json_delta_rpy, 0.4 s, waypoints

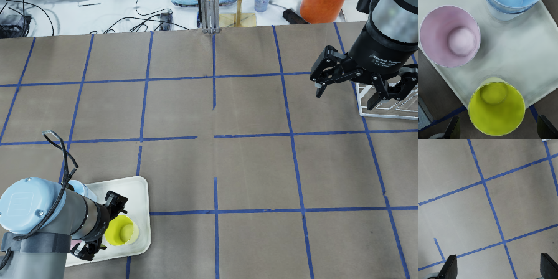R 454 -250 356, -1 3 -100, -31 -95 -2, 85. L 260 244 124, 0 0 -100, 90 -44 0, 85. Camera 181 -17 792, 42 4 -91, -1 -100 -5

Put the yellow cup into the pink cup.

{"left": {"position": {"x": -1.5, "y": 0.9, "z": -52.1}, "rotation": {"roll": 0.0, "pitch": 0.1, "yaw": 0.0}}}
